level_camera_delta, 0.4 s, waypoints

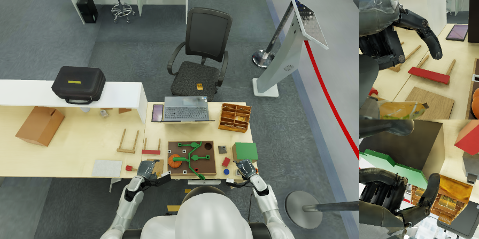R 357 1205 287, -9 88 46, -49 -44 75, 52, tips 25 101 130, 18 158 138, 2 107 74, -20 110 78, -39 109 74. L -135 1112 258, 34 92 19, 11 16 -98, 56, tips 55 -102 121, 63 -164 129, 28 -105 68, 7 -114 72, -12 -119 68. Camera 1291, -1 89 46, 100 1 0

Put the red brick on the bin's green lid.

R457520523482470480505t500500500i500499500m500500500 L500500500500500500503t500499500
